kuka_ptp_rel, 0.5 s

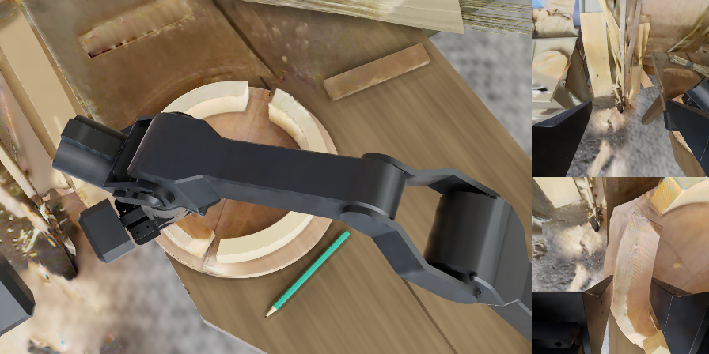R joints 37 134 111 -56 9 37, 414 33 40, 26 0 -97, -1 -100 0, 31. L joints 2 69 75 -43 1 -1, 356 258 306, 80 1 -61, 2 -100 2, 86. Camera 114 81 789, 34 -21 -92, -53 -85 0

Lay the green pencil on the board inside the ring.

R: PTP_REL {A1 0.02, A2 0.07, A3 0.06, A4 0.03, A5 0.13, A6 0.25}
R: GRIP(56.4)
